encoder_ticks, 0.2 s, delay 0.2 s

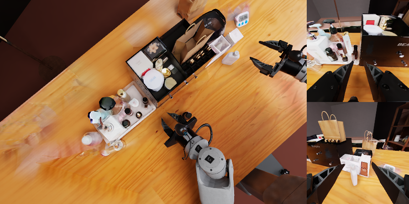R joints -106 -82 117 -113 4 24 41, 461 -298 171, 92 27 -28, 28 -96 -1, 82. L joints 91 -70 -67 -118 -47 45 49, 487 155 142, 82 4 -57, 6 -100 1, 34. Camera 476 222 918, 11 -9 -99, -63 -78 0
846,1121,3384,765,2089,2319,2520,82,3079,1249,1281,702,1514,2564,2603,34

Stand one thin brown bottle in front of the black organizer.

846,1121,3384,765,2089,2319,2520,82,2981,1240,1231,807,1459,2590,2627,33
